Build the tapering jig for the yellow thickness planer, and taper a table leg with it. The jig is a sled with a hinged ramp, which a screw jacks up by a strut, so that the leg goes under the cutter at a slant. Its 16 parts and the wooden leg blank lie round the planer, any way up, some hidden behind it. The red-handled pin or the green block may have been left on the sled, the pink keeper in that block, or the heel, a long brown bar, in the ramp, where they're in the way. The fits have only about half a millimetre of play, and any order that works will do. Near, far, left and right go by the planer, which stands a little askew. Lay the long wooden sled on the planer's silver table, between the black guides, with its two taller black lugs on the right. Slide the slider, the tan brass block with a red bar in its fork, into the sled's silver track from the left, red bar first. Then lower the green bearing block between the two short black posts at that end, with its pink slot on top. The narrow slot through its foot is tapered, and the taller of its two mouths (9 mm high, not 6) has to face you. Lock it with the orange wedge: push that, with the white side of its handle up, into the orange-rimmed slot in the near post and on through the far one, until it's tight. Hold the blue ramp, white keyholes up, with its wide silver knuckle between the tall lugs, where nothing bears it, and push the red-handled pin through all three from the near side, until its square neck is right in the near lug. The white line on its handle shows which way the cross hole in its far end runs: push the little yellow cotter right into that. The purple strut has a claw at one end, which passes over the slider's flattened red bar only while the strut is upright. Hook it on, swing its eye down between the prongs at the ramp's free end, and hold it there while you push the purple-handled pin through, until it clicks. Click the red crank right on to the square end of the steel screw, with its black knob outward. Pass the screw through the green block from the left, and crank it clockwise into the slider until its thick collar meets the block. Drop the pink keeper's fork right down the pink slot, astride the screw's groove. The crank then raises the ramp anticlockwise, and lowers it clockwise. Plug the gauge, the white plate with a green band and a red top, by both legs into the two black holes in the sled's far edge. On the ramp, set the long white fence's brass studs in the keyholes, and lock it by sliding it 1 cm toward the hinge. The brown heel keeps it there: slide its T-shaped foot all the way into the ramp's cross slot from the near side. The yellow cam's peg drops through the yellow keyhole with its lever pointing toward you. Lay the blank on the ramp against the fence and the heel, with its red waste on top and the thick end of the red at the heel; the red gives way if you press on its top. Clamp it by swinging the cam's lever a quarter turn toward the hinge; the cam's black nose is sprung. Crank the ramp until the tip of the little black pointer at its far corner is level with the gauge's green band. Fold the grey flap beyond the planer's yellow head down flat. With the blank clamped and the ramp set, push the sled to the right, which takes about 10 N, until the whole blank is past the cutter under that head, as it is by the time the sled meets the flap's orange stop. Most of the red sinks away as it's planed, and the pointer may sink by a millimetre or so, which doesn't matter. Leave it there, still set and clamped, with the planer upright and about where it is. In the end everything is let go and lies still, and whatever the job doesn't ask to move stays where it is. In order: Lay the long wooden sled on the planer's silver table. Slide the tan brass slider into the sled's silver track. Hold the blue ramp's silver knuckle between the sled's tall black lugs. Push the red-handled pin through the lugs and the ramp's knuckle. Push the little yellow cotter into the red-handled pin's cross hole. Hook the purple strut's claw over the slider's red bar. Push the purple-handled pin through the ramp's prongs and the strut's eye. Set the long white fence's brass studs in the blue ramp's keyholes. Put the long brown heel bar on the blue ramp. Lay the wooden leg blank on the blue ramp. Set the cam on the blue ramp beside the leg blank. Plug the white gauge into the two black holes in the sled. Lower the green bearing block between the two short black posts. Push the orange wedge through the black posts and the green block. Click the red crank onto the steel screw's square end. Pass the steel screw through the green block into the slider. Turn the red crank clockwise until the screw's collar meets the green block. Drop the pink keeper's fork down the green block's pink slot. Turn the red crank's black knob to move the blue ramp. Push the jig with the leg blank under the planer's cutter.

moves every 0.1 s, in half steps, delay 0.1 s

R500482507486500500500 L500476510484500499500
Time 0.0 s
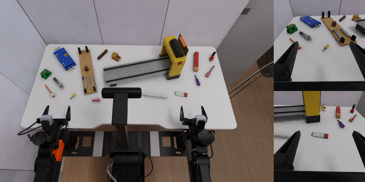C562 R575692332503504600600497497097 L409692333499505600600502501097

R498462514471498501500 L502454520468500500500
R497450527464498501500 L502444538458500500500
R496456537458498500500 L499456552451500500500
R498466546457500501500 L504470565451504500500
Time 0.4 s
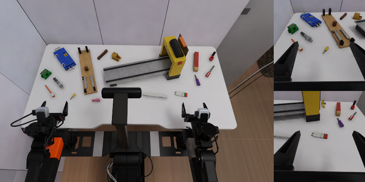C562 R575683335504523597600497497097 L408681337498524597600501502097

R498470553460500501500 L511476575453506499500
R500488539471500501500 L506494554466504500500
R491492540472496502500 L518502551471510501500
R487494541473494504500 L524506549471514501500
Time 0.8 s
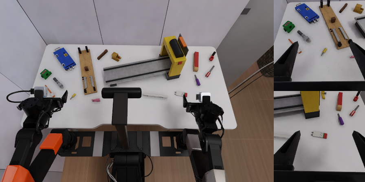C562 R576679342505543590600497496097 L410677347501544590600501498097

R478486545478488503500 L534498549474518498500
R490498538478496503500 L525506543477512499500
R493500532482496503500 L521510537481510501500
R494502526486496500500 L518510529483508500500
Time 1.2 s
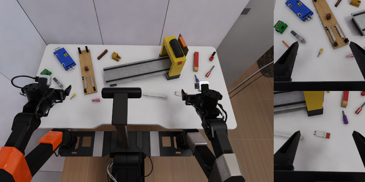C562 R573677349500553585600499501097 L414675355508554584600500491097

R496502522488498501500 L514510524487508499500
R494500519491498501500 L514508520490506500500
R494500516491498501500 L510506518491504501500
R493500515493496500500 L511504516491506501500
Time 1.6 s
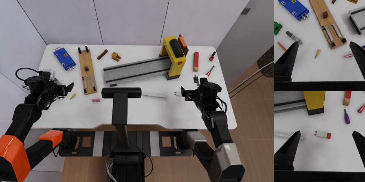C562 R573677352500559581600499501097 L416676358511559580599498487097

R495498513494498502500 L511506516490506500500
R495500513494498502500 L511506516493506500500
R494498509 L508506511496504501500
R496500505 L506504505
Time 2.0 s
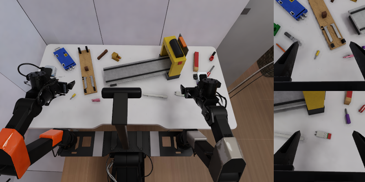C562 R573677354499562579600499502097 L417676361512562577599498486097

R497500502 L504502502
L504502502
R496498501
R496498501
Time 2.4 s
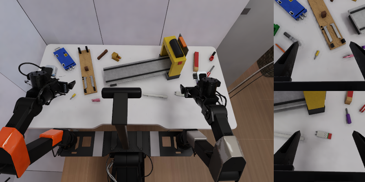C562 R573677354499562579600499502097 L417676361512562577599498486097

hold
hold
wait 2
L506520523500494500500
L513540542503488500500
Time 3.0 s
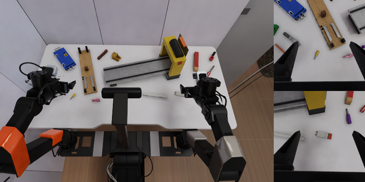C562 R573677354499562579600499502097 L418676363512561578599498487097

L518558551503488500500
L521564551500488500460
L519564552500486500460
L522564553498488501462
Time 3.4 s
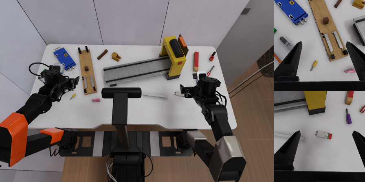C562 R573677354499562579600499502097 L421685373504557582600497497064

L515548531497492502482
L513548532497492502493
L514550544503488500500
L518560553501486502500
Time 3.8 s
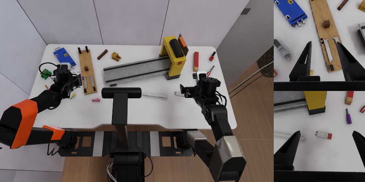C562 R572677354499562579600499502097 L423692381498555584600497504046

L519572552497486502500
L519572552498486501500
L517568549498486501500
L512554531495492503500
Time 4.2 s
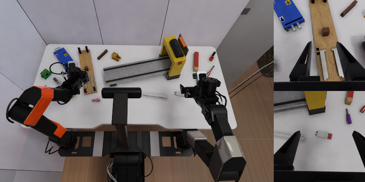C562 R572677354499562579600499502097 L427702392490553584599496514046

L510544525497494502500
L507532527501492502500
L507528527501492502500
L506528523500492500500
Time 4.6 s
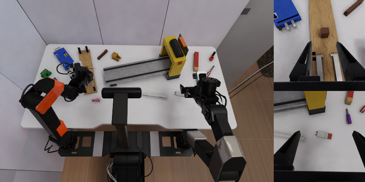C562 R572677354499562579600499502097 L428708396486553584598498518046

L507522520502494499500
L506518515
L504514512500496500500
L502512513
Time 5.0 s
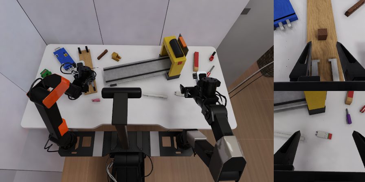C562 R572677354499562579600499502097 L429712399484553583598498521046

L502510513502496499500
L502510513502494499500
L500506507
L502502503
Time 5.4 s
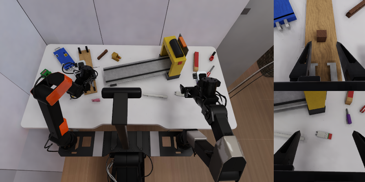C562 R572677354499562579600499502097 L430713401482552583597497523046

hold
hold
hold
hold
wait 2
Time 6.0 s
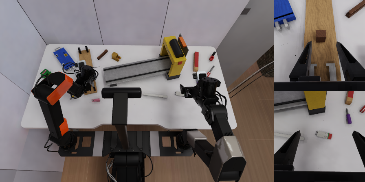C562 R572677354499562579600499502097 L430713401481552583597497523046

L491504511
L484508519501498502500
L481508518
L486512515
L490510514
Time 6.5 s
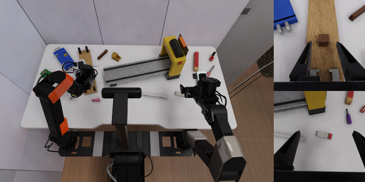C562 R572677354499562579600499502097 L428714404480551584597497525046

L493510515
L493508515501500502491
L493508515501500502491
L493510515500500500495
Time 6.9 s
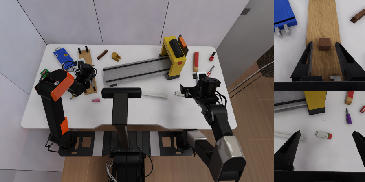C562 R572677354499562579600499502097 L427716407480550584597498525038

L494508509
L493506505498500501463
L497502502500500500463
L497500502500500500478
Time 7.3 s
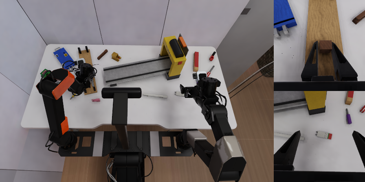C562 R572677354499562579600499502097 L427717408480551584597498525020

L497500502500498500481
L497500502500498500481
L498500501500500500481
hold
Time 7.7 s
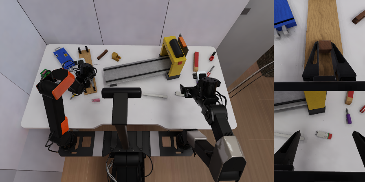C562 R572677354499562579600499502097 L427717408480551584597498525020

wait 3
L497478500
L498456501
L498440501
L503426500508500497490
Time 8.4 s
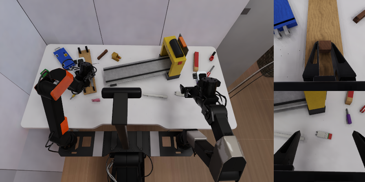C562 R572677354499562579600499502097 L426715407479555581597501524020

L505434507512500496490
L506442513517500496490
L509448516515500494490
L508454514515500494490
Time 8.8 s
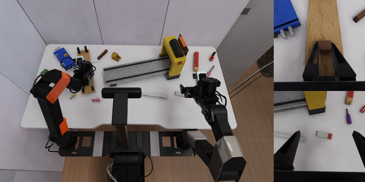C562 R572677354499562579600499502097 L426713406479557580597502524020

L508454514517500496490
L508454514517500496490
L505464511512500496490
L505478507506500498490
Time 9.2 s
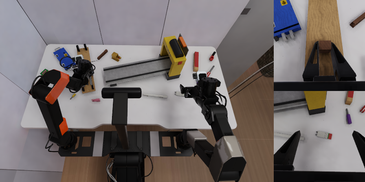C562 R572677354499562579600499502097 L426709407480553583597499525020

L502490503
L501496502
hold
hold
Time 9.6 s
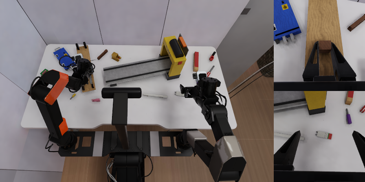C562 R572677354499562579600499502097 L426707408480552583597498525020

R483518517504496499500 L516488491502510496490
R464534532510492500500 L532474483503522493490
R454550535507488500500 L538466478504526492490
R453552538506488498500 L537462479504526492490
R453552540509490499500 L537464479504526492490
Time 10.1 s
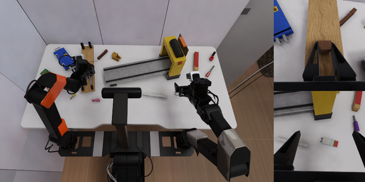C562 R565682361493554584600499509097 L433703404495551586599494509020

R453554538507490500500 L538468478501526492490
R453558538506488498500 L540472477501526492490
R454556539506490498500 L542472480503528493490
R454558539505490497500 L545472484503528493490
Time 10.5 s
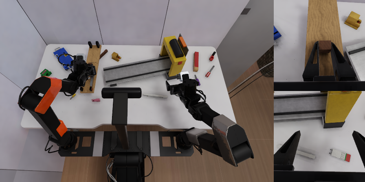C562 R555690370487546588599499516097 L440698401513550585599489491020

R453560538504490495500 L546474485503526493490
R454564539505490497500 L547474487503528493490
R456566538505490497500 L550474487503528493490
R456568538502490496500 L549476490501528494490
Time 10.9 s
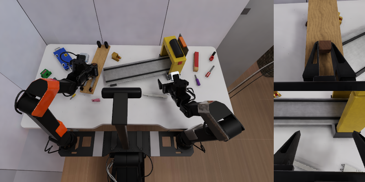C562 R546697378480538591597497522097 L449694398530549582595486473020

R453570538501490494500 L552478491499528496490
R453570538504490495500 L553478492501528494490
R472556519498494494500 L565478491501534494490
R492542503491498494500 L575480492498540494490
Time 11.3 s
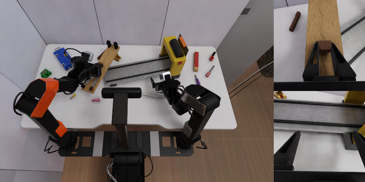C562 R538706385476534591596495528097 L459690396546548574588484455020

R500516497 L551490496498526497490
L550496499497524500490
L565496496496534498490
L552498498498528497490
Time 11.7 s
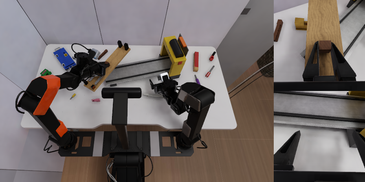C562 R538708384476536590596494528097 L470688395561549563577483439020

L556500500499528498490
L563506500497534502490
L579508501497542502490
L582514502498544501490
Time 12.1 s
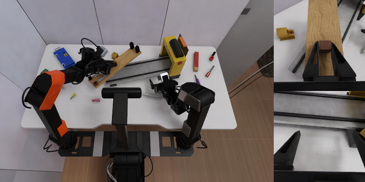C562 R538708384476536590596494528097 L481686395573548548562484423020

L574526505501542504490
L566536508501540509490
L542532505497524507490
L535532505501524504490
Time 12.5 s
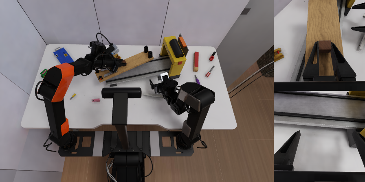C562 R538708384476536590596494528097 L493689397580550532543490410020

L533532502507528507490
L528524502505522504490
L520528501501518504490
L515528497502518503490
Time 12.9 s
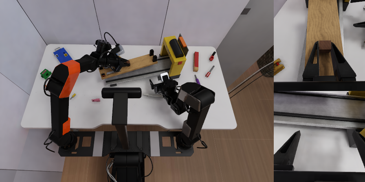C562 R538708384476536590596494528097 L497693398581553525530498405020

L512522496501514502490
L507520495497508500490
L505516494496506498490
L504516492496504498490
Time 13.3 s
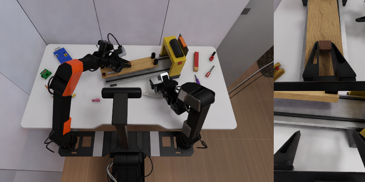C562 R538708384476536590596494528097 L498696399581554523526501404020

L504518492
L503520491496504498490
L504516492
L503510491496504498490
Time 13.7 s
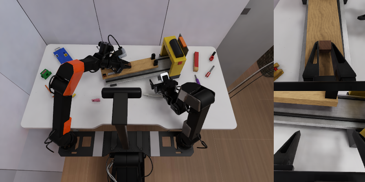C562 R538708384476536590596494528097 L498699399581554523526501404020

L504504492496504498490
L504500492
L504500492
L503500491
